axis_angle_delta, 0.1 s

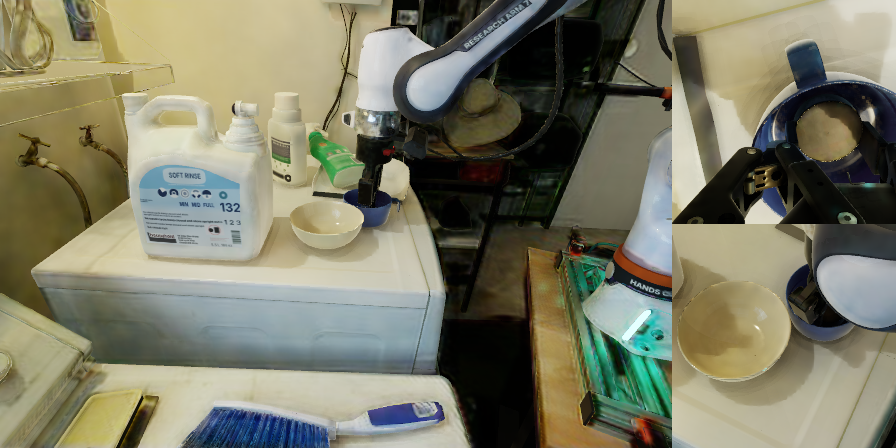R 536 79 24, 0 1 -100, -15 99 1, 49. Camera 327 712 354, 36 -80 -49, -90 -43 4

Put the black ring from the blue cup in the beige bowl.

position: 0.0 0.4 6.0; rotation: -0.17 0.96 -0.21 0.3; gripper: 2.0
